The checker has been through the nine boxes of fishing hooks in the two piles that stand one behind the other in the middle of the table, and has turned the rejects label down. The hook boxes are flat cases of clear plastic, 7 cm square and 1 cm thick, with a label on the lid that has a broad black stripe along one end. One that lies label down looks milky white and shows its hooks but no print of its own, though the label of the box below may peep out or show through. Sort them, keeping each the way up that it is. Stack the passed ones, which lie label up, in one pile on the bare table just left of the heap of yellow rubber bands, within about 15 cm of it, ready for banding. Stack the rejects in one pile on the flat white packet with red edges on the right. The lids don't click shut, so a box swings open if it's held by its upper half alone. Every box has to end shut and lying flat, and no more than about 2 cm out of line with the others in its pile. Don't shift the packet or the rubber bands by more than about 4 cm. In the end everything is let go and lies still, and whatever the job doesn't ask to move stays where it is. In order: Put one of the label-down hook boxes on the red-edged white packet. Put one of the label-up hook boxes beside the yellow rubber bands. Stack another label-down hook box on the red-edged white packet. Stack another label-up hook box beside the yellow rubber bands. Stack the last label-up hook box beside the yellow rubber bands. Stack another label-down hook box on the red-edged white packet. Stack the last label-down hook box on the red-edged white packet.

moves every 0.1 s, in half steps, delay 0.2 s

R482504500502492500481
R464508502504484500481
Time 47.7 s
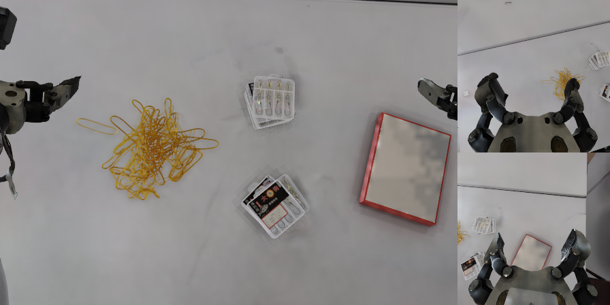C573 R609675332486561578599502516121e630666211 L461672325518561577598497479120e470660205

R441518501506474501487
R430522499508468499500
R448518498504476498500
R450520498504476500500
R437520502508472501500
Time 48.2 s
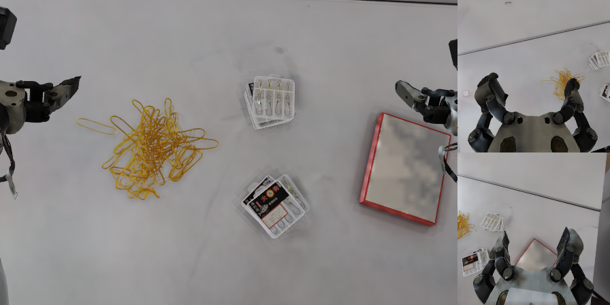C573 R597678332471557577593500535102e631666211 L461672325518561577598497479120e470660205

R447518502506478501500
R445518501506476499500
R435520502508470499500
R447520502506476501500
R447520502506476501500
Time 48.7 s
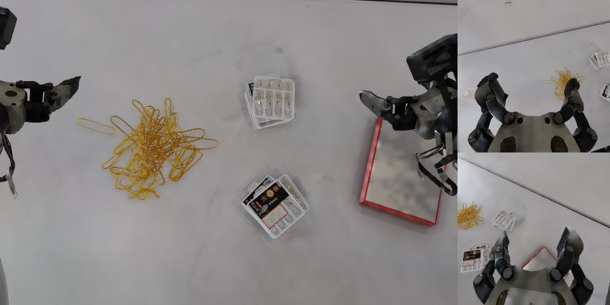C573 R582682333453551572582497557102e633665213 L461672325518561577598497479120e470660205

R437524502508470499500
R447522502506476499500
R449522504506476499500
R437524502508472499500
R453522502504480498500
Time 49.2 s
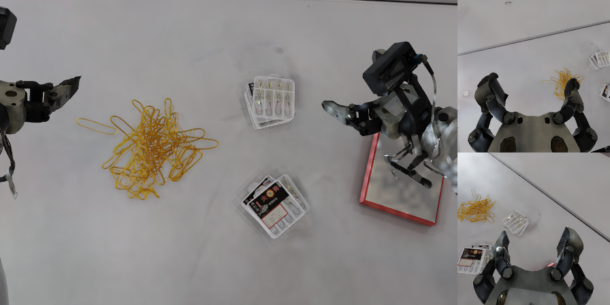C573 R568687333438547562568493573102e634665220 L461672325518561577598497479120e470660205

R459520503504482500500
R451518502508478501500
R453522502506478499500
R460518501504482500500
R467514504504486500500
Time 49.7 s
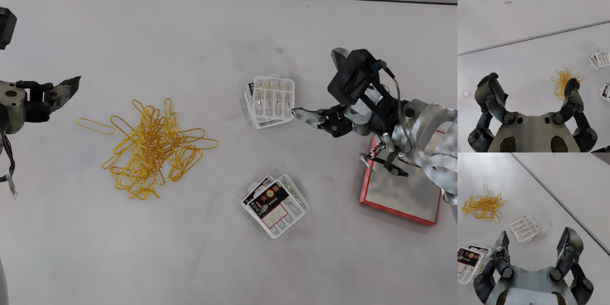C573 R555694333426544551551488585102e633665228 L461672325518561577598497479120e470660205

R469512502504488500500
R476508501502490500500
R478508499502490500500
R482506502502492498500
R484506500502494498500
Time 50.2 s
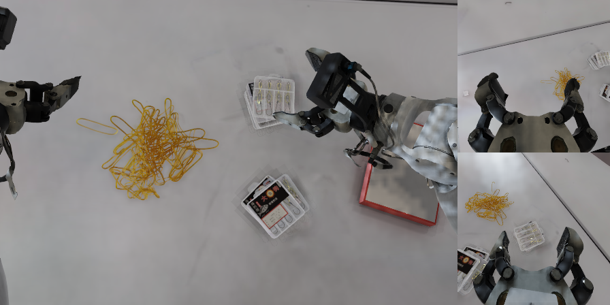C573 R549697333421543545543486589102e632664233 L461672325518561577598497479120e470660205

R484504500502494500500e510492519
R484506500502494500500e511490522
R490508501502494498500
R488508501502494500500
R494504501
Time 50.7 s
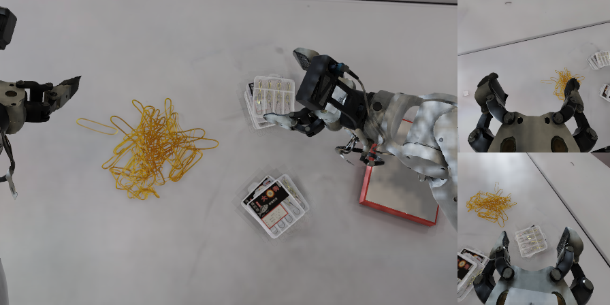C573 R546698334419542541539485591102e632663237 L461672325518561577598497479120e470660205

hold
hold
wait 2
R496514502
R495530505
R497536506
